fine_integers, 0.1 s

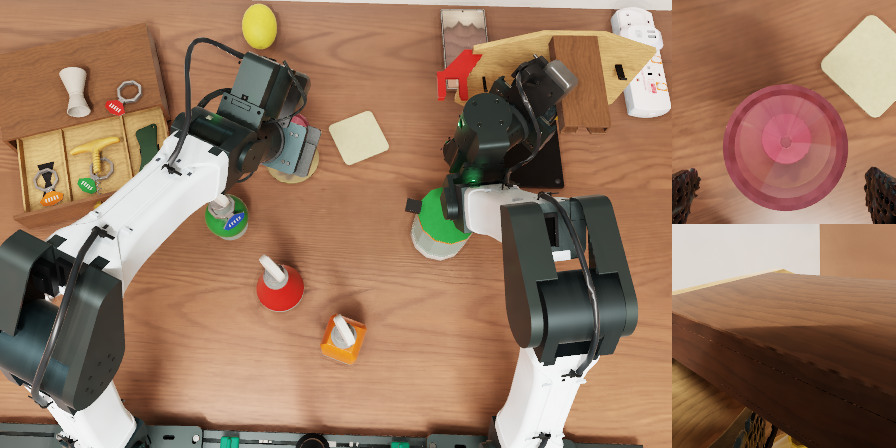R 500 -327 176, 65 -76 0, -76 -65 -1, 29. L 437 63 111, 49 -16 -86, -33 -94 -1, 85. Camera 47 -26 869, 32 1 -95, 3 -100 0
50019,-32670,17581,17068,-7925,17114,2918,43747,6312,11074,29103,-4949,8078,8507

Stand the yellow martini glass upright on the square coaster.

50002,-32662,17564,17046,-7939,17109,3030,44338,5976,14253,28707,-4857,8937,8524
